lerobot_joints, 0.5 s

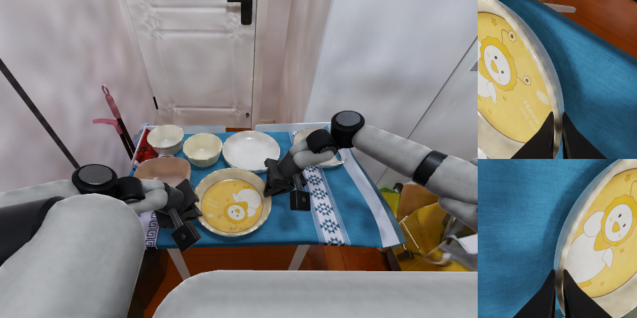R joints -32 35 -43 -96 -57 -63 -49, 432 -15 33, -8 44 -89, -18 88 45, 7. L joints 11 93 -9 -141 -38 -22 -35, 369 164 32, 21 -43 -88, -40 78 -48, 6. Torso joints 560. Base. Camera 63 60 547, 69 0 -72, 1 -100 0
{"right_j1.pos": -32.5, "right_j2.pos": 34.9, "right_j3.pos": -43.5, "right_j4.pos": -95.8, "right_j5.pos": -57.5, "right_j6.pos": -62.9, "right_j7.pos": -49.1, "right_grip.pos": 7, "left_j1.pos": 11.1, "left_j2.pos": 92.8, "left_j3.pos": -8.6, "left_j4.pos": -141.5, "left_j5.pos": -38.5, "left_j6.pos": -22.1, "left_j7.pos": -35.0, "left_grip.pos": 7, "t1.pos": 560.0, "forward.pos": 0.0, "left.pos": 0.0, "turn_left.pos": 0.0}

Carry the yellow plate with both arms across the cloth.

{"right_j1.pos": -32.4, "right_j2.pos": 34.2, "right_j3.pos": -43.4, "right_j4.pos": -95.5, "right_j5.pos": -56.8, "right_j6.pos": -63.5, "right_j7.pos": -48.8, "right_grip.pos": 25, "left_j1.pos": 11.1, "left_j2.pos": 94.4, "left_j3.pos": -8.6, "left_j4.pos": -142.0, "left_j5.pos": -38.1, "left_j6.pos": -22.0, "left_j7.pos": -33.4, "left_grip.pos": 24, "t1.pos": 560.0, "forward.pos": 0.0, "left.pos": 0.0, "turn_left.pos": 0.0}
